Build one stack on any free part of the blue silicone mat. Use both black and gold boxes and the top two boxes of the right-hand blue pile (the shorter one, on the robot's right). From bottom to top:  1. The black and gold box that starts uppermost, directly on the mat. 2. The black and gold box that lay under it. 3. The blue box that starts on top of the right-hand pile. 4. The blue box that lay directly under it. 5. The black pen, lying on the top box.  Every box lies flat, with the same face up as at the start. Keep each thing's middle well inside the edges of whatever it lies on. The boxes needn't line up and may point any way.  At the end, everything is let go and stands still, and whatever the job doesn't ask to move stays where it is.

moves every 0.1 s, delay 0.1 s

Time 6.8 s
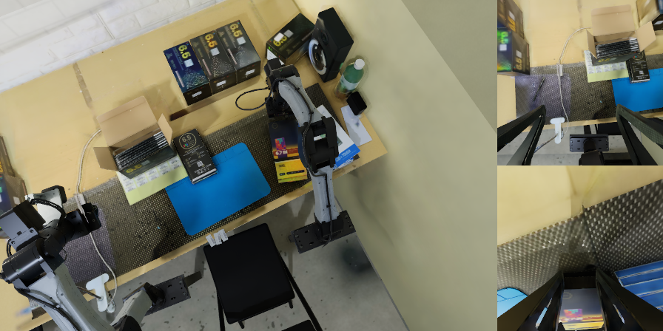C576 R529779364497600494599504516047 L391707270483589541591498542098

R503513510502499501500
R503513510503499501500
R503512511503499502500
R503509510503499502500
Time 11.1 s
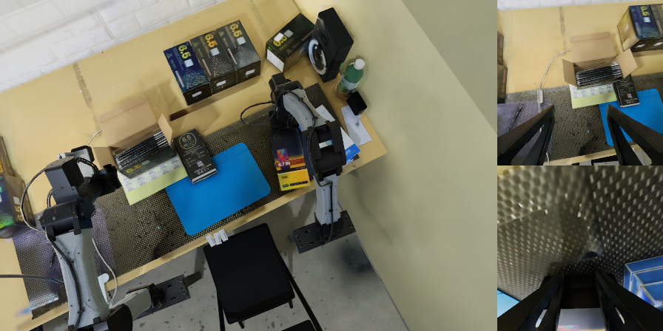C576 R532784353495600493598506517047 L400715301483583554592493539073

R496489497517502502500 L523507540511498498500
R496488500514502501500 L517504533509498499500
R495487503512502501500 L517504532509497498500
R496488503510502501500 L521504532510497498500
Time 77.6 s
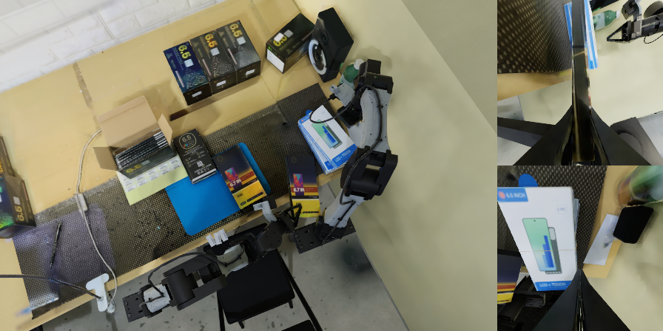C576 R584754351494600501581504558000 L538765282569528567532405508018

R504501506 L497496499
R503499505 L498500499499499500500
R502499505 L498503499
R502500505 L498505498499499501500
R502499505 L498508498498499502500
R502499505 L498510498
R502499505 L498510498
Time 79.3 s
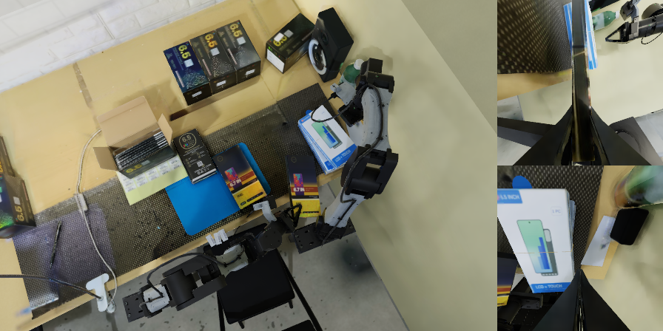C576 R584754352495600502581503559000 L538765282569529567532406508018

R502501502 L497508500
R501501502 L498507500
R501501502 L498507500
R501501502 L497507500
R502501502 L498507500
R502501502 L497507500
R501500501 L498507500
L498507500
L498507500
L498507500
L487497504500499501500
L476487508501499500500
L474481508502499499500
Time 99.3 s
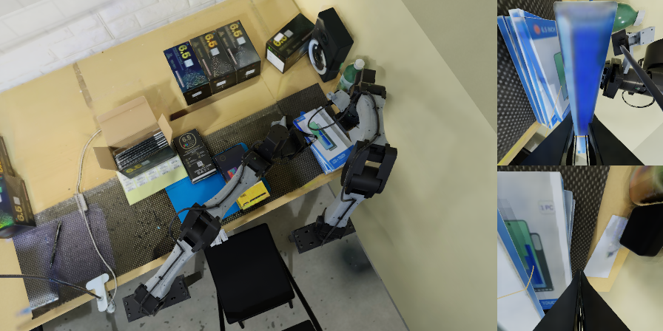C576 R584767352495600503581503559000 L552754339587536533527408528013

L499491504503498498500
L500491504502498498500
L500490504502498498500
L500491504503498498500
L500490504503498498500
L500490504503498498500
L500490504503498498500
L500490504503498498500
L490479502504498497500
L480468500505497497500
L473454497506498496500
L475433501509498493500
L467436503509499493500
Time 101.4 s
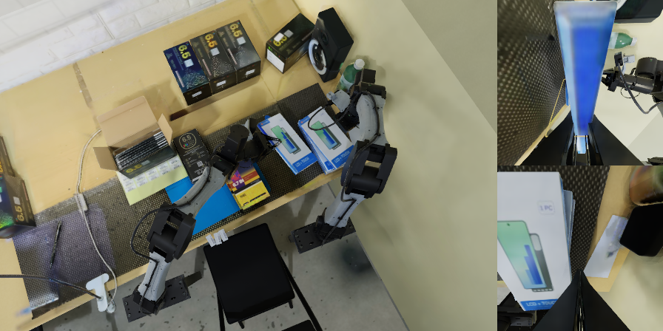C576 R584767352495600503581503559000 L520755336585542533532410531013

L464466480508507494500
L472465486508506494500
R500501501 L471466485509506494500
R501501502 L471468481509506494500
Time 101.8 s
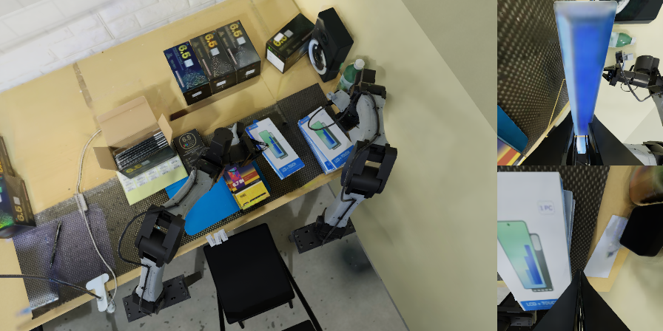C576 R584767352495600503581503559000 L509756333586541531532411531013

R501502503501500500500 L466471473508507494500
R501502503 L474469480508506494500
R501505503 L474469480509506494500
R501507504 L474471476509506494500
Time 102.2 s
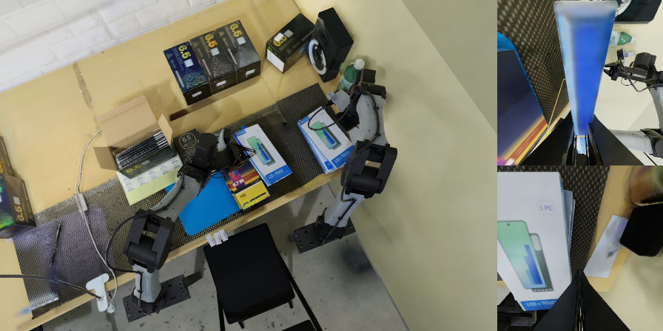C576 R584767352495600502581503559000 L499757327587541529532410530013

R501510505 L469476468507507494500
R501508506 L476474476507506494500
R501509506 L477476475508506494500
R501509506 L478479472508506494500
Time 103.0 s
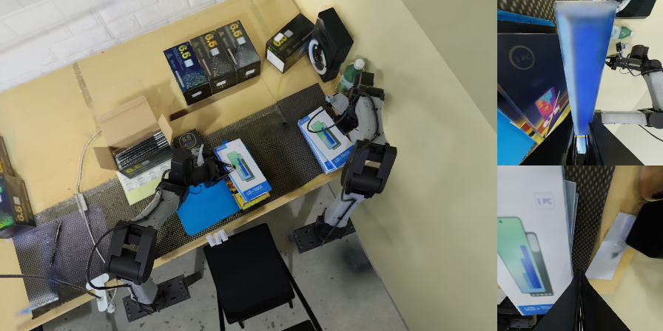C576 R584770351495600501581504559000 L484761314589539525531410529013

R501504507 L502494489506505496500
R501504507 L501496493504504496500
R501504507 L501499494503504497500
R501504507 L501504494502504497500
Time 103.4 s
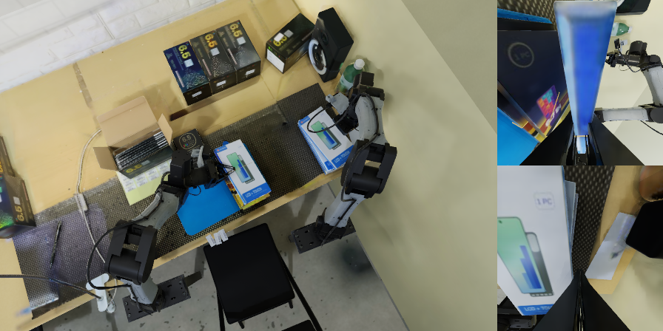C576 R584770351495600501581504559000 L484760314590536525530408525013

R502504507 L501507494500503497500
R502504507 L501506494500503497500
R501504507 L501503494500503497500
R501503507 L500502493500503497500
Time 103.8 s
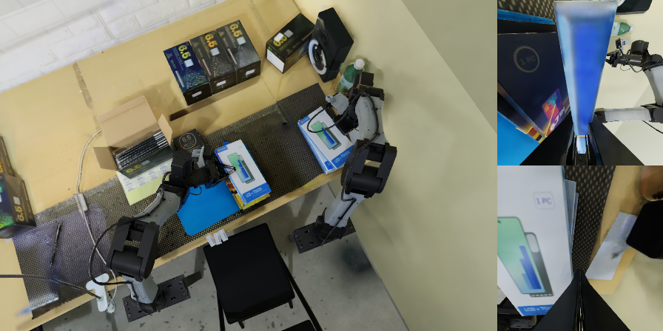C576 R584770351495600501581504559000 L484763314590536525530408525013

R501503507 L500501493500503497500
R501503507 L500500493500503498500
R501503507 L500499492500502498500
R501503506 L500498492500502498500
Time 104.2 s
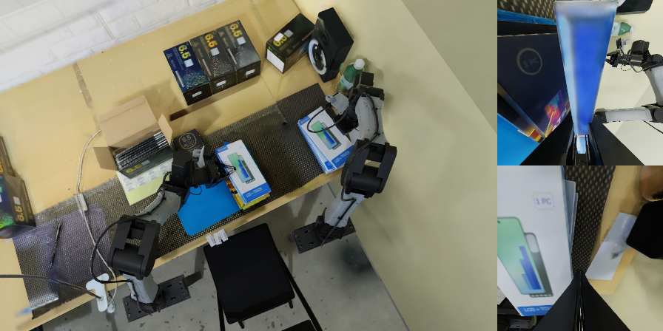C576 R584770351495600501581504559000 L485764314590536525530408524013

R501503506 L500498492500502498500
R501502506 L500499492500502498500
R501501505 L500499492500502498500
R501501505 L500499492499502498500
R501501505 L500499492499502498500
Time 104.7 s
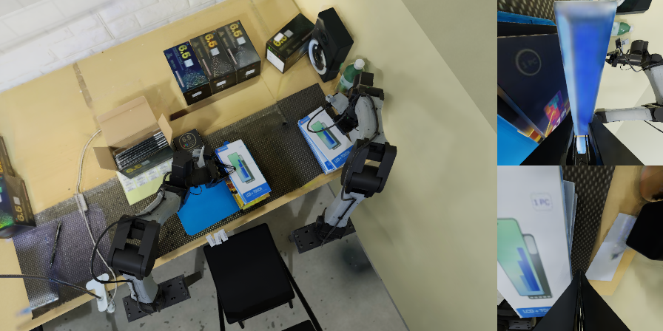C576 R584771351495600501581504559000 L485764314590536525530408524013

R500501505 L500499492499502498500
R500501505 L500499492499502498500
R501501505 L500499492499502498500
R501500505 L500499492499502498500
R501500505 L500499493499502498500
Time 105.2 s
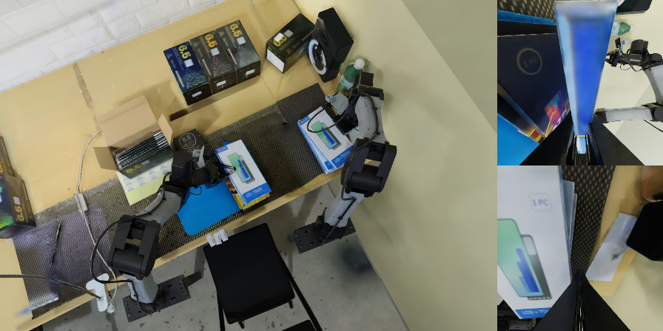C576 R584771351495600501581504559000 L484765314590536525530408524013

R500499505 L500496495
R500499504 L500496497
R501499504 L500496498
R501499504 L500496499
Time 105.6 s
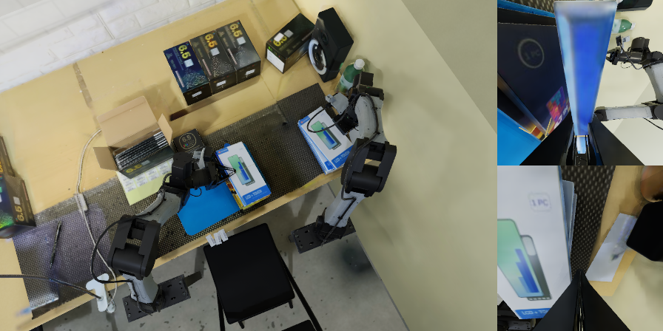C576 R584771351495600501581504559000 L485765313591535524530408524013

R501499504 L500496499
R500499504 L500496499
R500499504 L500496499
R500499504 L500496499
R501499504 L500496499
R501499504 L499497499
R500499504 L499497500
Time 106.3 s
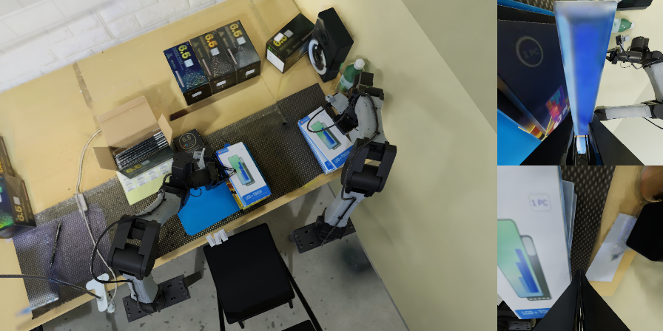C576 R584771351495600501581504559000 L485765312591535523529407524013

R500500504 L499496500
R500500503 L499497501
R501500503 L499497501
R500500503 L498499500500500500540
R500500503 L498502499498499501540
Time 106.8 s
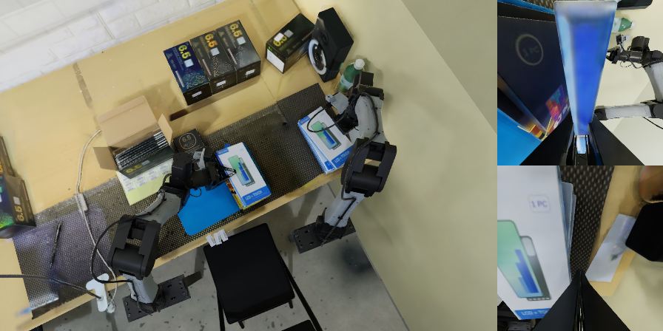C576 R584771352495600502581503559000 L485765312591534523529407524029

R500500503 L497503499498499501523
R501500503 L497504499
R500500503 L491502496497499502500
R500500503 L486499493497499502500
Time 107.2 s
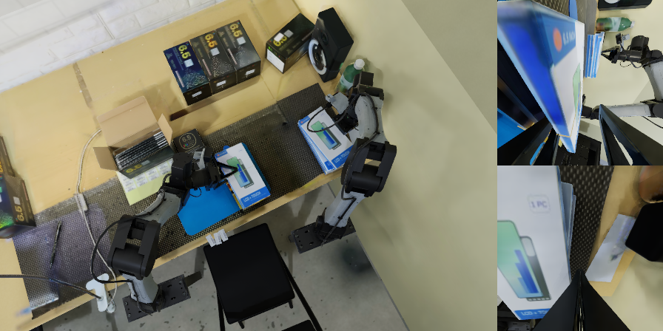C576 R584771352495600502581503559000 L485765312591534522529407524052

R500499502 L479495491
R500499502 L474490489500500501500
R500499502 L474487489
R500500502 L475488488
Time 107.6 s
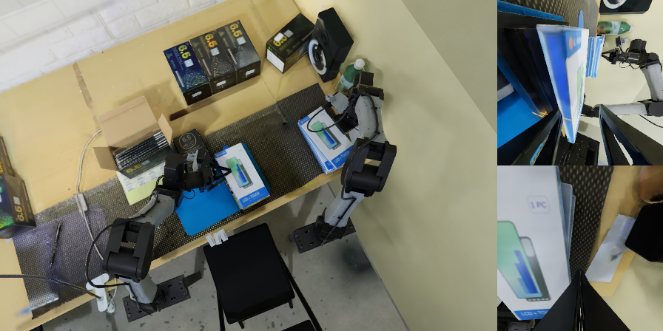C576 R584771352495600502581503559000 L477763311591534524528407526052

R500499502 L487486485499501504500
L498485481498500507500
L517475483498499507500
L531468489498497508500
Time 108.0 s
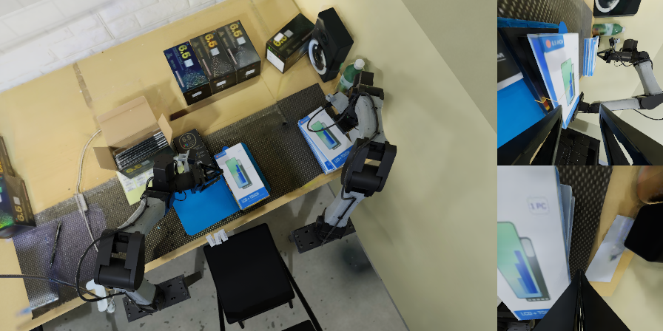C576 R584771352495600502581503559000 L475755308591534525529407522052

L540480498495495508500
L540492510493493508500
L533502517492491508500
L531506523493490507500
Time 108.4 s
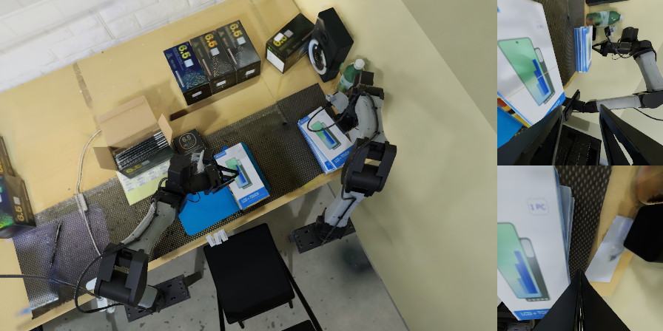C576 R584771352495600502581503559000 L489746307590536524532407520052

L532511526493490507500
L534510528494490506500
L523509522495492505500
L523509523496492505500
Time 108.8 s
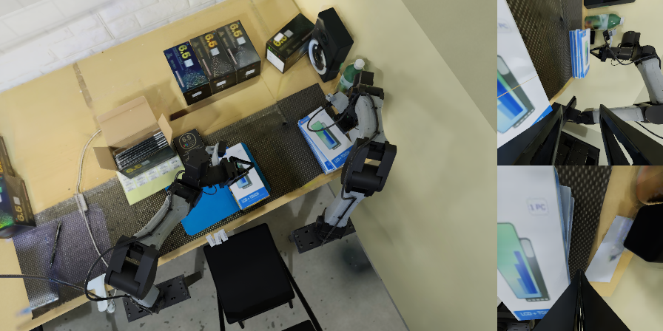C576 R584771352495600502581503559000 L501746313589538526533408523052

L525511526496492504500
L534512530497492504500
L526513521496493504500
L526514521497493504500
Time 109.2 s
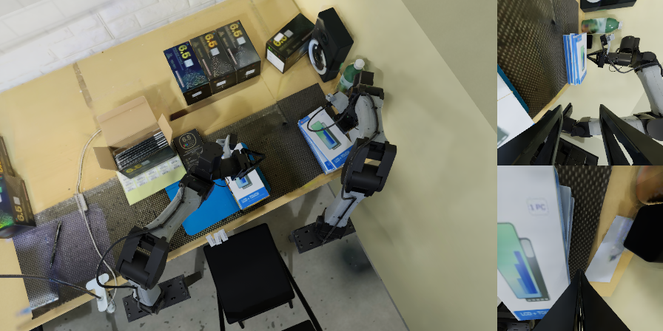C576 R584771352495600502581503559000 L510746319588538529532408525052

L527514524497493503500
L535516529498493503500
L526518520497494504500
L527521518497493504500
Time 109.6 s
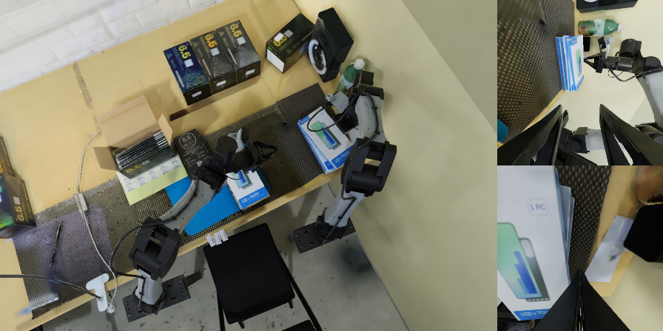C576 R584771352495600502581503559000 L519747325588537530530408525052

L528521520498493503500
L536523525498493502500
L526523518498494503500
L526525516498493503500
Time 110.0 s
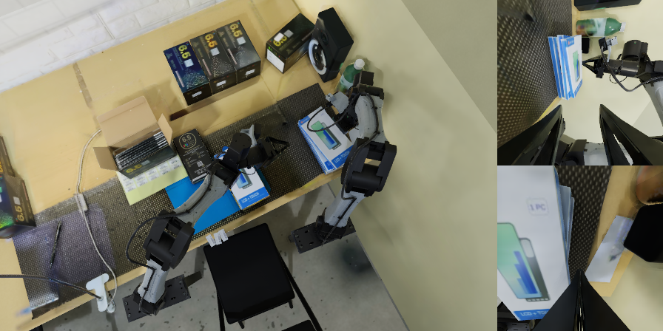C576 R584771352495600502581503559000 L529750330588536531529408525052

L528525518499493502500
L536527522499493501500
L538535518499493501500
L536540515498493502500
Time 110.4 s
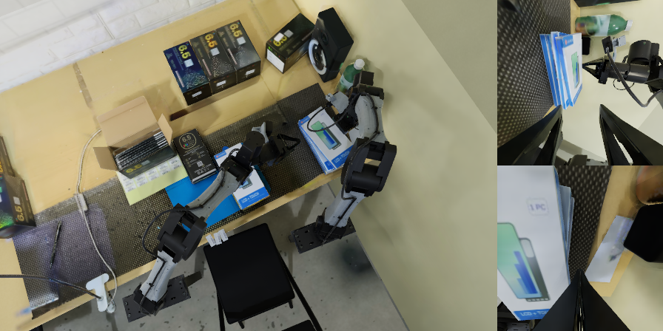C576 R584771352495600502581503559000 L539755334588534532527407526052

L531538513498493502500
L525536515498493503500
L517534515498492504500
L511533514497492505500
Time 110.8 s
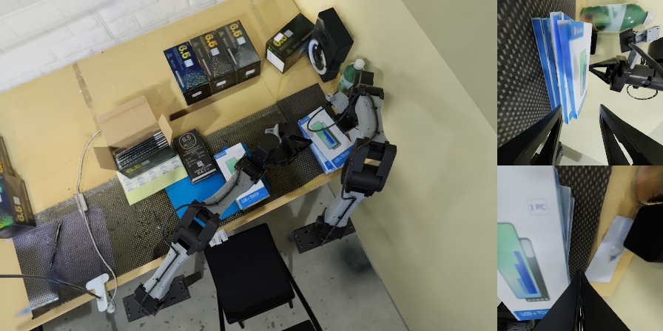C576 R584771352495600502581503559000 L548763337588533534525407526052

L507534513496493505500
L506533511496494505500
L504531509497495505500
L502530505496495506500
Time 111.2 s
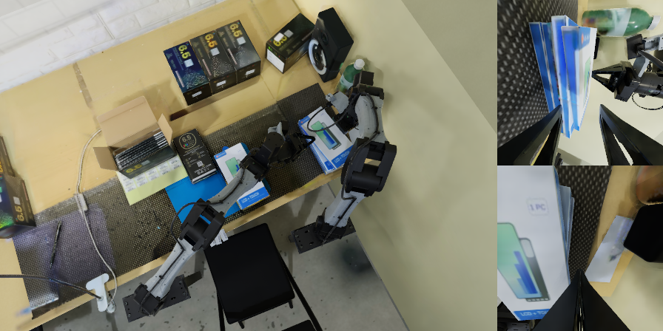C576 R584771352495600502581503559000 L550767340588532535524407527052

L501528504496495506500
L503518502499498504500
L506510500501500501500
L505510499
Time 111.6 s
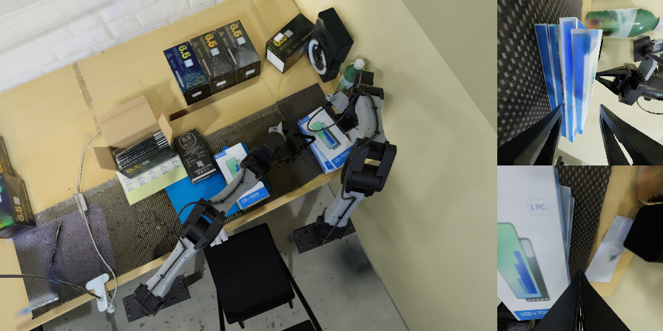C576 R584771352495600502581503559000 L551768340588533535524407527052

L505512499
L505512500
L504512500
L504512500
L504513500
L504513500
L504513500
L504513500
L504513500
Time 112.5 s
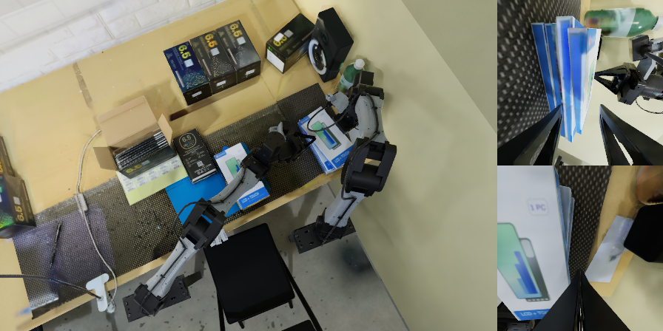C576 R584771352495600502581503559000 L551768340588532535524407527052

L503512500
L502509500
L500503501
L499499503
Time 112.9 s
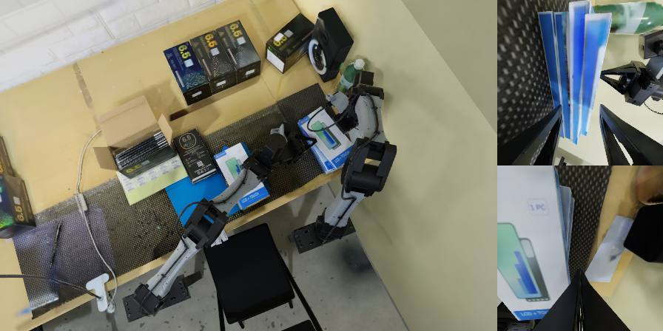C576 R584771352495600502581503559000 L553772339588534534525407528052

L498498504
L498498504
L498499503
L498500503
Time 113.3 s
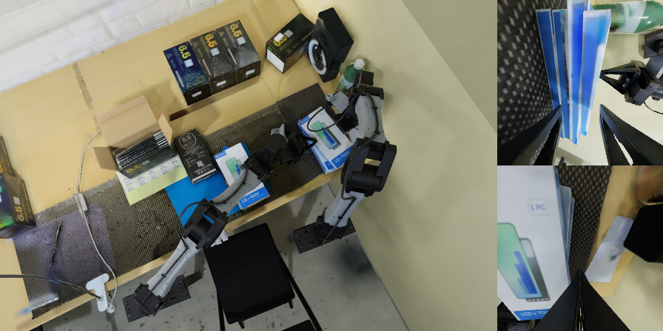C576 R584771352495600502581503559000 L553771339588533534525407527052

L498500503
L498500503
L498500503
L498500503
R498501498500500500540 L498500503501498501515
R496500497500500500540 L498500503501499501515
R496501496500500500540 L498500502501499501508
R496501495500500500540
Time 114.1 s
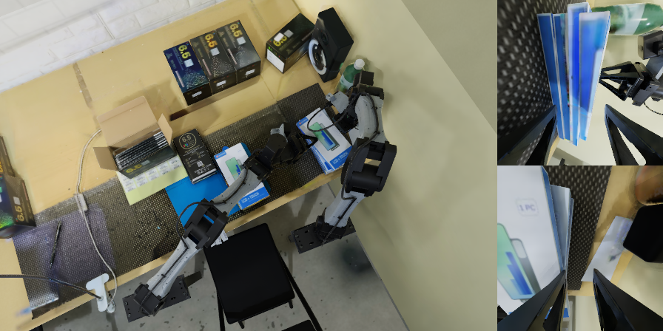C576 R585771353495600503581503559048 L552771340587533535525407527067

R496501494500500500540 L499500501
R496501493499500500532
R496501493499500500516
R496501492499500500506
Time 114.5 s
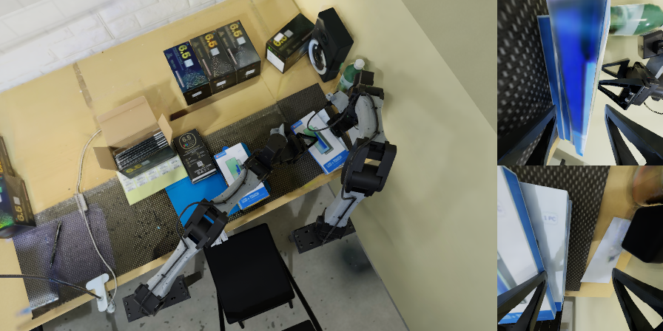C576 R585771353495600503581502558098 L552771340587534535525407527067

R496501492
R496501492
R496500493
R496500493
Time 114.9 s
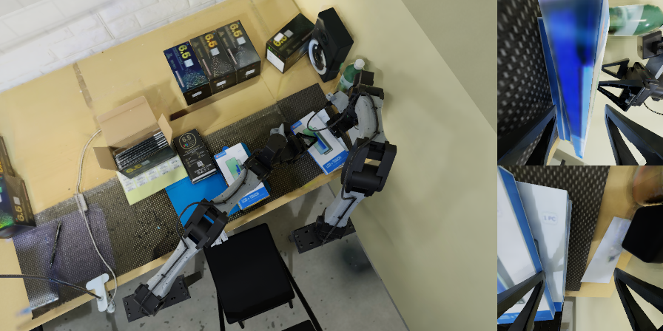C576 R585771353495600503581502558098 L552771340587534536525407526067

R496499494
R496498495
R496498495
R496498495
R496498495
R496498495
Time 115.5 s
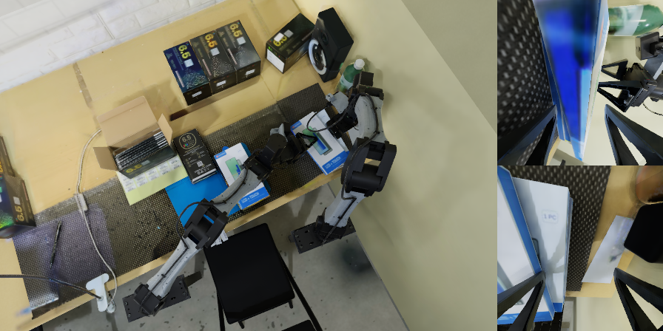C576 R584772352495600502582503558098 L552771340587534536525407526067

R497497496
R498495498
R500495499
R500497500
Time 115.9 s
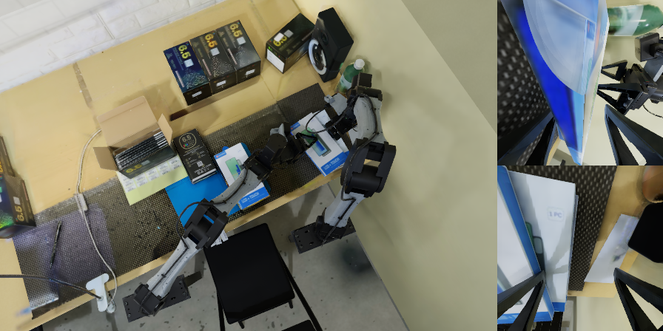C576 R583771351495600502581503558098 L552771340587534536525407526067

hold
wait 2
R501484497499500500500 L500491501501500499495
R500468495497500500500 L500483502502500498495
R500456495 L500484502502500498492
